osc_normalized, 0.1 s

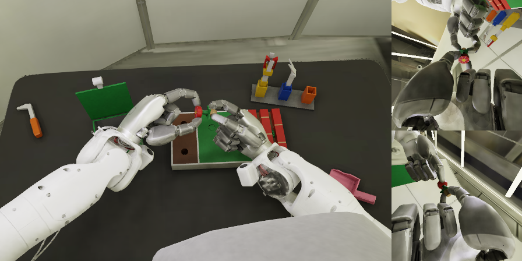R 495 20 208, 6 82 57, -82 -29 50, 13, tips -46 -80 194, -43 -99 194, -28 -73 100, -8 -77 94, 10 -85 84. L 494 55 216, 12 -95 -27, 97 6 22, 24, tips -48 76 193, -47 109 192, -28 77 99, -7 79 94, 11 86 83. Camera 174 71 766, 45 -2 -89, -4 -100 0

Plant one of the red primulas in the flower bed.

[0.000, 0.000, 0.000, 0.000, 0.000, 0.000, 0.28, 0.000, 0.000, 0.000, -0.002, -0.006, 0.003, 0.000, 0.000, 0.000, 0.000, 0.000, 0.000, 0.000, 0.000, 0.000, 0.000, 0.000, 0.000, 0.000, 0.000, 0.000, 1.00, 0.000, 0.000, 0.000, 0.000, 0.000, 0.000, 0.000, 0.000, 0.000, 0.000, 0.000, 0.000, 0.000, 0.000, 0.000]
